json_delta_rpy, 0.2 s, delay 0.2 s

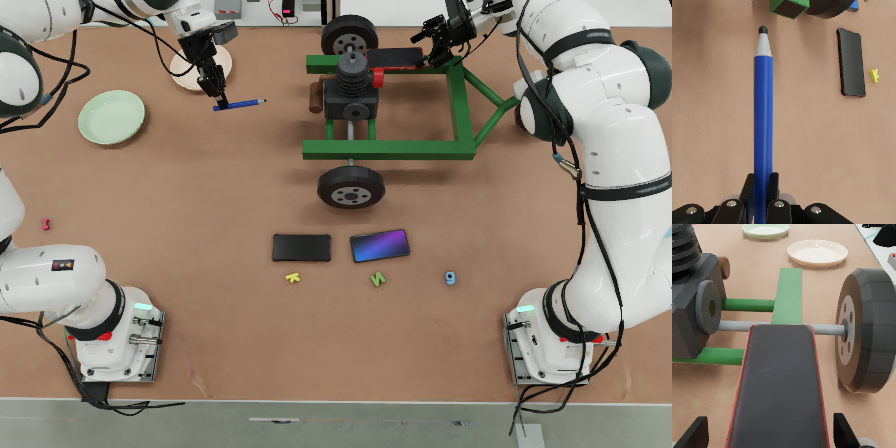R 723 -226 153, -5 82 -58, 100 7 2, 89. L 515 288 188, -53 -27 -80, -84 5 54, 12. Camera -171 -11 1026, 38 0 -92, 1 -100 0

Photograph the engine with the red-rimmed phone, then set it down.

{"right": {"position": {"x": 0.0, "y": 2.9, "z": -3.6}, "rotation": {"roll": 0.2, "pitch": -0.1, "yaw": 0.0}}, "left": {"grip": 0.00}}
